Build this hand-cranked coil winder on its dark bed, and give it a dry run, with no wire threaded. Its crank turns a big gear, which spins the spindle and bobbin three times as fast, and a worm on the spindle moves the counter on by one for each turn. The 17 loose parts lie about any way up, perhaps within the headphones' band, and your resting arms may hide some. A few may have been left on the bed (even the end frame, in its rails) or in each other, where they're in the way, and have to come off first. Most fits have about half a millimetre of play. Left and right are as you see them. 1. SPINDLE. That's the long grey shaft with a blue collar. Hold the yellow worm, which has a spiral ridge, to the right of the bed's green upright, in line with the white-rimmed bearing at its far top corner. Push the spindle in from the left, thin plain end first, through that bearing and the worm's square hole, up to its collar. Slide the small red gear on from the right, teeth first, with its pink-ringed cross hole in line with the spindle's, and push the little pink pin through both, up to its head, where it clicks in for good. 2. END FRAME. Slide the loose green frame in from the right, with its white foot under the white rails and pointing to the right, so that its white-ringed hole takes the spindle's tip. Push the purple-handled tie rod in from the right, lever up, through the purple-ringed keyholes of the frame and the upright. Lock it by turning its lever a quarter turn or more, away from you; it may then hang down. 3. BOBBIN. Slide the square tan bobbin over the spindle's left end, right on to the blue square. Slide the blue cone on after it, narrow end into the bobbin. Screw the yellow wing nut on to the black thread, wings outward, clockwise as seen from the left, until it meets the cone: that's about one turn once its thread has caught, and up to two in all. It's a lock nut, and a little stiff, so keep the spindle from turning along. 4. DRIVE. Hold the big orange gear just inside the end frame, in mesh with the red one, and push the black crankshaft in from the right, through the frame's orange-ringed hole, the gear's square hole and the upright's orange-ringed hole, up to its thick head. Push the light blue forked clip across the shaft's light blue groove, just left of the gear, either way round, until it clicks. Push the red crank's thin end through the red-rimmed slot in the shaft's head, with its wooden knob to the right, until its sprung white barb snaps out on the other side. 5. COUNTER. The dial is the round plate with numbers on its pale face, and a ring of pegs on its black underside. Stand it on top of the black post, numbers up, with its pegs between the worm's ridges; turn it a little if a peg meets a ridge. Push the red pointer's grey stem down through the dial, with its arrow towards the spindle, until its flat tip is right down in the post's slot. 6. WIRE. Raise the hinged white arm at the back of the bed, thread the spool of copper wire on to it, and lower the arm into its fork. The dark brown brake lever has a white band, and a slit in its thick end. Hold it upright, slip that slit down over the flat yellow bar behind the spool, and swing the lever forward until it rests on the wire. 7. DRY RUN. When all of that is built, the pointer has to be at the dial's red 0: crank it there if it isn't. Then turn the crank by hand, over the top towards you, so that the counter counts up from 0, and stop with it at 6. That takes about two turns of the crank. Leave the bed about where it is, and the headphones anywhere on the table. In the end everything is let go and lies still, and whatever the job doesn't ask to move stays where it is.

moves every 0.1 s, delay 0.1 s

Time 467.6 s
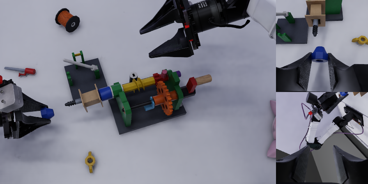C562 R511610336408537487538581455045 L458654317589530533534504406030

L508499508500501495490
L508499508499501495490
L508500507499501495490
L508500507499501495490
L506499504499501495490
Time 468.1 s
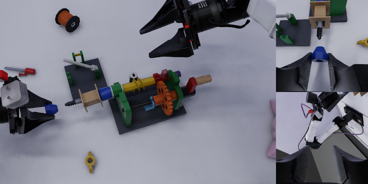C562 R511610336408537487538581455045 L460655320589529534534506406030

L505498501499501495490
L504496500499502495490
L504497499498502495490
L504497498498502496490
L504497498498502496490
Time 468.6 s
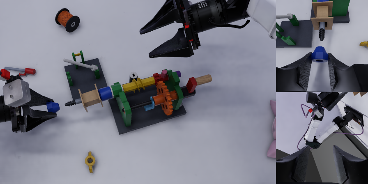C562 R511610336408537487538581455045 L460656321589528535535506406030

L504496498499502496490
L503496498499502496490
L503496498500502497490
L502497497500502497490
L501497498
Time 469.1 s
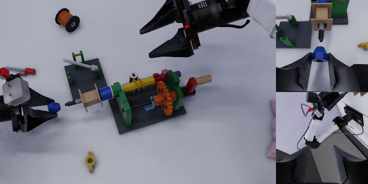C562 R511610336408537487538581455045 L461655321590527534534503406030

hold
hold
hold
hold
hold
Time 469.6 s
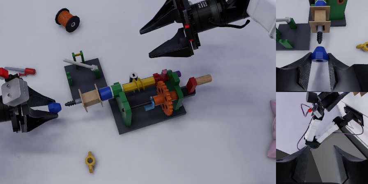C562 R511610336408537487538581455045 L462654321591525533533503406030

L502501501500499501490
L504501502
L505501503500498502490
L506501504500498503490
L504501504500497504490
L500501505501497504490
L498501504501496503490
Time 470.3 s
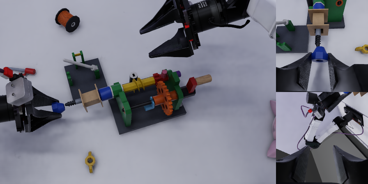C562 R511610336408537487538581455045 L464654321591525532532502405030

L497501504501497503490
L497500504501497503490
L498500504502497503490
L498499504502498503490
L499499503
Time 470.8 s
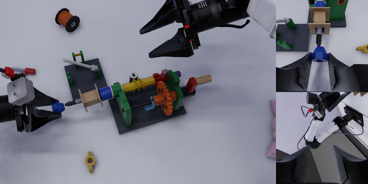C562 R511610336408537487538581455045 L464655321590526534534503406030

hold
hold
hold
hold
hold
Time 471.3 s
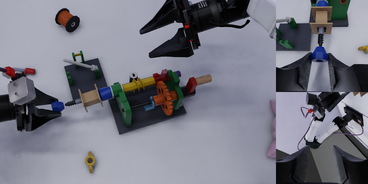C562 R511610336408537487538581455045 L463655322590528535535504406030

L502499500
L504499501
L505498501
L505498503
L502498503
L501498503
L500499503
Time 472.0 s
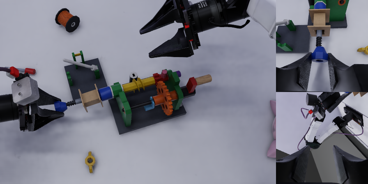C562 R511610336408537487538581455045 L465655321590528534534504406030

L500499502
L500499502
hold
hold
hold
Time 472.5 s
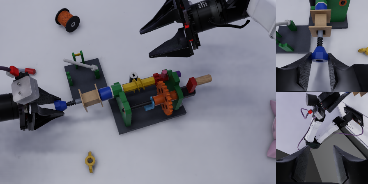C562 R511610336408537487538581455045 L465654322590528534534505406030

hold
hold
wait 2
L501503499500501499490
L502505499
L502505499
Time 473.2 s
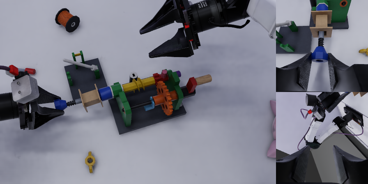C562 R511610336408537487538581455045 L465654322590527535535505406030

L502505499
L501504499
L501504498
L501504498
L501504498
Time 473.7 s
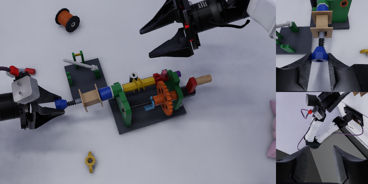C562 R511610336408537487538581455045 L465654323590527535535506406030

L501504498
L501502498
L501501498
L501500498
L501500498
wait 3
L502500499
L503499500
L504499501
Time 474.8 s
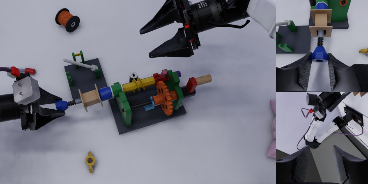C562 R511610336408537487538581455045 L466655322590527534534505406030

L505498502499500500490
L500500500
hold
L499500500
hold
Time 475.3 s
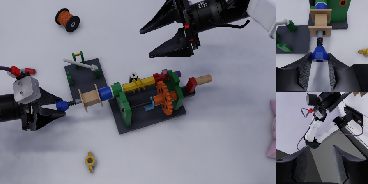C562 R511610336408537487538581455045 L466655322590527534535503406030

L499499500
L499497500
L499497500
L499497500
L499497500
L499497500
L499497500
L499497500
L499498500
L499498500
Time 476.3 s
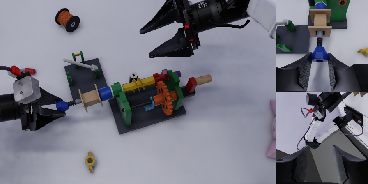C562 R511610336408537487538581455045 L466655322590527533534503406030

hold
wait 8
L501498501502500500490
L502498501
L501499503
L500500505
